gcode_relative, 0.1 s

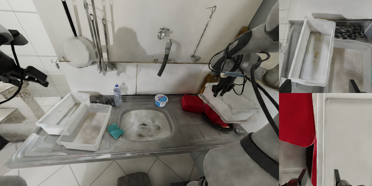R 483 -669 217, 3 -14 -99, -5 -99 14, 45. L 350 360 400, 50 1 -87, -1 -100 -1, 89. Camera -18 -11 627, 79 -11 -60, -10 -99 5

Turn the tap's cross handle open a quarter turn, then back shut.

T1 G91 G1 X0.8 Y7.9 Z22.1 A0.0 B-0.4 C-0.5 S44.4
